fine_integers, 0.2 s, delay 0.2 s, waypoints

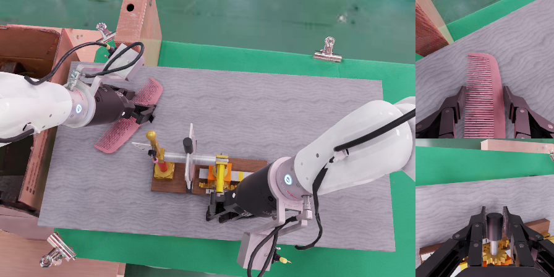R 359 -3 207, -8 41 -91, 0 91 41, 21. L 593 174 181, 44 -26 -86, -49 -87 1, 52. Camera 232 3 990, 34 3 -94, 8 -100 0
35874,-317,20683,224,-29901,-6435,2150,59341,17426,18150,28066,-7355,7687,5231

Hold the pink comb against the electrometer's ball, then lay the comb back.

35877,-330,20708,246,-29904,-6352,1066,59325,17625,21550,28157,-7087,7634,1112
